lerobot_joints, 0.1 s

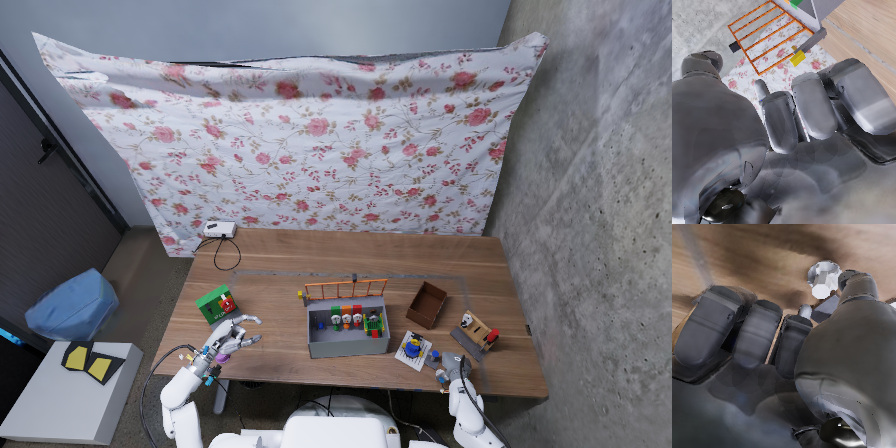R joints -112 -63 14 -139 -28 -45 14, 339 -372 31, -2 -3 -100, -86 51 0, 40, tips -55 -136 235, -52 -186 235, -22 -137 133, -3 -139 130, 16 -145 125. L joints 85 4 -41 -128 -14 -2 -56, 360 254 302, 10 -96 -25, 97 15 -19, 40, tips -78 138 222, -77 188 222, -35 144 124, -15 144 123, 4 153 118. Camera -81 -19 1332, 65 3 -76, 3 -100 -2
{"right_j1.pos": -112.2, "right_j2.pos": -63.0, "right_j3.pos": 13.6, "right_j4.pos": -139.1, "right_j5.pos": -28.4, "right_j6.pos": -45.3, "right_j7.pos": 14.3, "right_grip.pos": 42, "right_thumb_x.pos": -54.9, "right_thumb_y.pos": -136.2, "right_thumb_z.pos": 235.0, "right_index_x.pos": -51.6, "right_index_y.pos": -186.2, "right_index_z.pos": 235.2, "right_middle_x.pos": -21.8, "right_middle_y.pos": -137.1, "right_middle_z.pos": 133.3, "right_ring_x.pos": -2.8, "right_ring_y.pos": -139.1, "right_ring_z.pos": 130.1, "right_little_x.pos": 16.1, "right_little_y.pos": -145.4, "right_little_z.pos": 124.6, "left_j1.pos": 85.1, "left_j2.pos": 3.8, "left_j3.pos": -40.7, "left_j4.pos": -128.0, "left_j5.pos": -14.1, "left_j6.pos": -1.7, "left_j7.pos": -56.4, "left_grip.pos": 43, "left_thumb_x.pos": -77.5, "left_thumb_y.pos": 138.3, "left_thumb_z.pos": 221.5, "left_index_x.pos": -77.0, "left_index_y.pos": 187.7, "left_index_z.pos": 221.8, "left_middle_x.pos": -35.1, "left_middle_y.pos": 143.9, "left_middle_z.pos": 124.1, "left_ring_x.pos": -15.3, "left_ring_y.pos": 144.2, "left_ring_z.pos": 123.4, "left_little_x.pos": 4.4, "left_little_y.pos": 152.7, "left_little_z.pos": 117.5}

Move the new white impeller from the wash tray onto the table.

{"right_j1.pos": -111.2, "right_j2.pos": -63.0, "right_j3.pos": 12.0, "right_j4.pos": -138.1, "right_j5.pos": -28.2, "right_j6.pos": -44.9, "right_j7.pos": 13.6, "right_grip.pos": 42, "right_thumb_x.pos": -54.9, "right_thumb_y.pos": -136.2, "right_thumb_z.pos": 235.0, "right_index_x.pos": -51.6, "right_index_y.pos": -186.3, "right_index_z.pos": 235.2, "right_middle_x.pos": -21.7, "right_middle_y.pos": -137.1, "right_middle_z.pos": 133.4, "right_ring_x.pos": -2.8, "right_ring_y.pos": -139.1, "right_ring_z.pos": 130.1, "right_little_x.pos": 16.1, "right_little_y.pos": -145.4, "right_little_z.pos": 124.6, "left_j1.pos": 85.1, "left_j2.pos": 3.8, "left_j3.pos": -40.7, "left_j4.pos": -128.0, "left_j5.pos": -14.1, "left_j6.pos": -1.7, "left_j7.pos": -56.4, "left_grip.pos": 44, "left_thumb_x.pos": -77.4, "left_thumb_y.pos": 138.9, "left_thumb_z.pos": 221.5, "left_index_x.pos": -76.6, "left_index_y.pos": 186.9, "left_index_z.pos": 221.7, "left_middle_x.pos": -35.1, "left_middle_y.pos": 143.8, "left_middle_z.pos": 124.1, "left_ring_x.pos": -15.3, "left_ring_y.pos": 144.2, "left_ring_z.pos": 123.4, "left_little_x.pos": 4.4, "left_little_y.pos": 152.7, "left_little_z.pos": 117.5}
